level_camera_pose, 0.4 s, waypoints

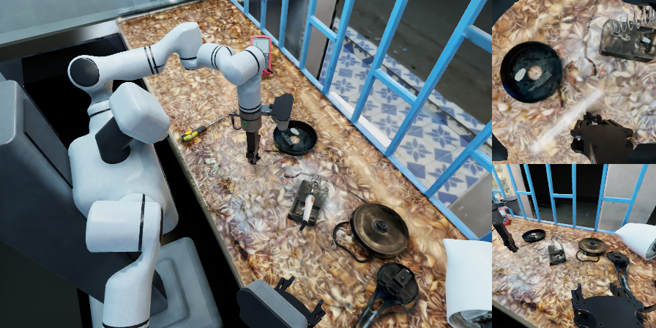R 112 616 149, 53 60 60, 76 -2 -65, 62. L 25 716 566, 7 100 1, -24 3 -97, 24. Camera 754, 0 80 60, 100 0 0
R528654287553560560576498435062 L506679392507600501476503403024

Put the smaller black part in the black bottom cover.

L539673408533594502468513406014
